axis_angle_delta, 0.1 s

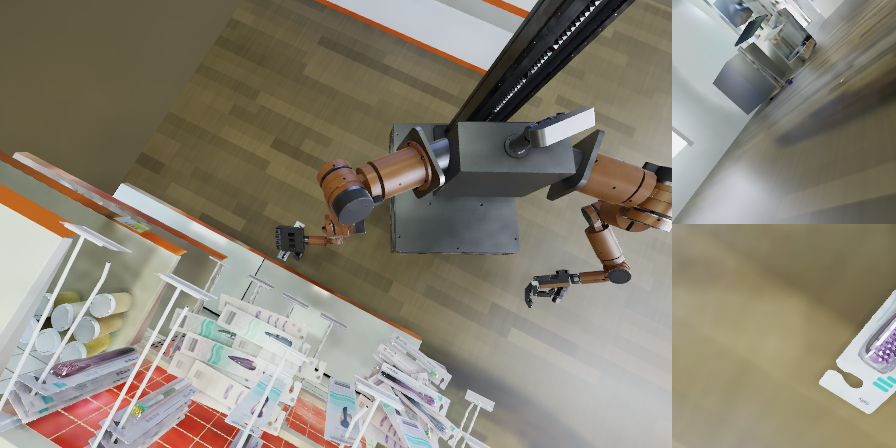R 221 -782 -102, -20 10 -98, 60 80 -4, 37, tips -95 -77 146, -95 -113 150, -71 -131 148, -37 -90 44, -19 -109 35. L 515 499 63, 89 28 -37, 26 -96 -9, 85, tips -95 67 155, -128 156 153, -104 176 151, -37 91 42, -19 109 35. Base. Head 24 29. Camera 432 -524 1605, -18 0 -98, -2 100 0

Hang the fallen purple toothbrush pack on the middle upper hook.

right position: 0.0 0.0 -0.3; gripper: 3.6; thumb: 0.0 0.0 0.0; index: 0.0 0.0 0.0; middle: 0.0 0.0 0.0; ring: 0.0 0.0 0.0; little: 0.0 0.0 -0.1
left position: 0.0 0.0 -0.1; gripper: 8.5; thumb: 0.0 0.0 0.0; index: 0.0 0.0 0.0; middle: 0.0 0.0 0.0; little: 0.0 0.0 0.1
base: 0.0 0.0 0.0
